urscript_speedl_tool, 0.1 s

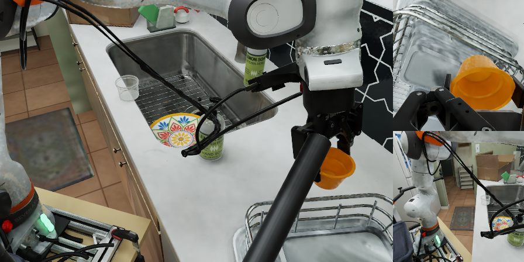R 228 413 367, 18 94 -29, 84 0 54, 72. Camera 884, 0 67 74, 100 0 0

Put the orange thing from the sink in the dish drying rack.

speedl(in_tool([-0.115, -0.068, 0.054, 0.09, -0.03, 0.24]), a=5)
rq_move(163)
